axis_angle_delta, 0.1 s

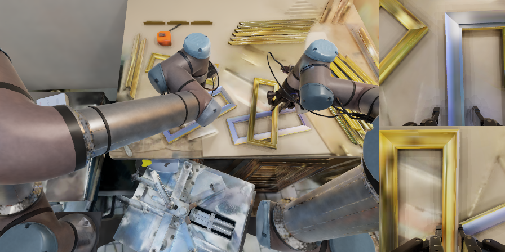R 467 -371 24, -6 2 -100, -25 -97 0, 24. L 499 -27 33, 0 0 -100, -87 -50 0, 47. Camera 82 5 750, 39 -1 -92, -1 -100 1

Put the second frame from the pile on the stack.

right position: 0.0 0.1 0.8; rotation: 0.90 -0.22 0.39 0.1; gripper: 0.0
left position: 0.0 0.1 0.9; gripper: 4.7
